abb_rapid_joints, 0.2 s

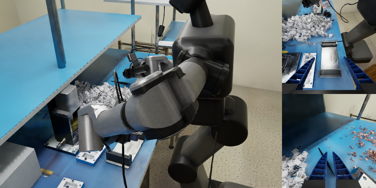R joints -15 -33 36 -118 31 92 -7, 433 -309 60, 71 -53 -46, -63 -77 -7, 18. L joints -21 104 -47 -111 -29 -54 23, 238 240 111, -5 -74 -67, -100 7 0, 102. Camera -49 917 755, 26 -81 -54, -95 -30 0
T_ROB_R: MoveAbsJ [-15.1,-32.5,35.7,-118.4,31.4,92.1,-7.1], vmax, fine, tool0;
T_ROB_R: g_MoveTo 17.6;
T_ROB_L: MoveAbsJ [-20.7,103.8,-46.6,-110.8,-29.2,-53.6,22.9], vmax, fine, tool0;
T_ROB_L: g_MoveTo 101.9;

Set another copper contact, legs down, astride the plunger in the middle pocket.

T_ROB_R: MoveAbsJ [-24.6,-24.0,24.6,-105.4,23.7,95.5,-11.3], vmax, fine, tool0;
T_ROB_R: g_MoveTo 17.2;
T_ROB_L: g_MoveTo 102.1;
